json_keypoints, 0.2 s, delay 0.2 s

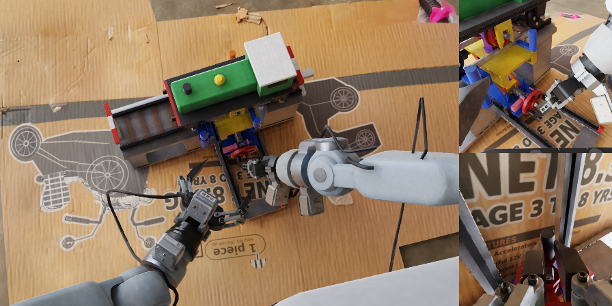R 400 -32 27, 37 49 -79, -10 87 49, 11. L 344 10 206, 67 -66 -34, -70 -71 -1, 101. Camera 110 65 1206, 26 -6 -96, -22 -98 0
{"right": {"points": [355.6, -89.9, 122.5, 401.7, -45.3, 19.8, 398.6, -18.0, 35.1]}, "left": {"points": [263.3, 89.6, 246.6, 301.4, -32.8, 205.9, 386.6, 53.7, 206.6]}}

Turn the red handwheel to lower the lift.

{"right": {"points": [353.3, -79.2, 138.9, 398.2, -28.3, 39.4, 396.2, -11.1, 49.4]}, "left": {"points": [263.3, 89.6, 246.7, 301.2, -32.8, 205.9, 386.5, 53.5, 206.6]}}
